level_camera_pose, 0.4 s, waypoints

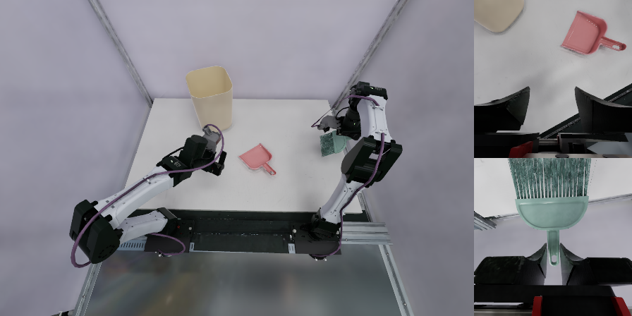R 509 653 487, 25 97 5, 15 -8 99, 23. L -105 695 382, 40 66 63, 87 -5 -50, 96. Camera 835, -1 87 50, 100 1 0
R627663372525597505515492599023 L474674346540566563587495450096

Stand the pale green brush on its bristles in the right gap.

R636661371532595500508498600000
